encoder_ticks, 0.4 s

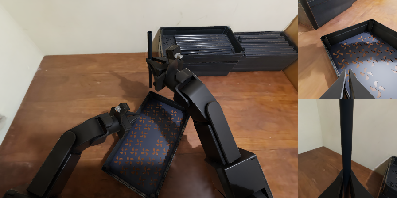R joints -6 2 21 -110 -10 17 27, 538 20 229, 76 64 -3, 64 -76 4, 10. L joints -9 -22 -15 106 16 -39 -26, 419 73 57, 49 -75 -45, -85 -53 -4, 6. Torso joints 60. Base. Camera 221 28 537, 49 0 -87, -1 -100 0
1980,2073,2285,797,1936,2242,2353,10,1947,1801,1881,3253,2233,1602,1751,6,60,0,0,2048

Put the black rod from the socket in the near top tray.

1980,2074,2286,790,1935,2245,2372,0,1937,1796,1879,3244,2242,1603,1731,6,60,0,0,2048
